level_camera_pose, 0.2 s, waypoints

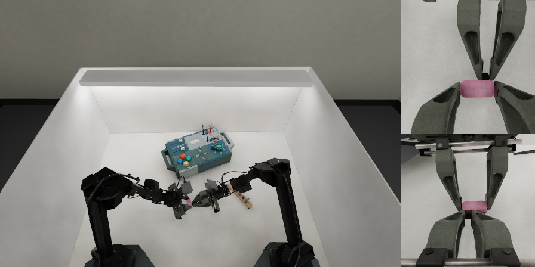R -17 920 390, -88 41 -24, -26 2 97, 6. L -49 917 390, 55 81 20, 33 0 -94, 36. Camera 975, 1 74 67, 100 -1 0
R496730347412541476474502597006 L488729348555581520533500406036

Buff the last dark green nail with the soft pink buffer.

R496730347412541476474502597000 L488729348554581522536500407000
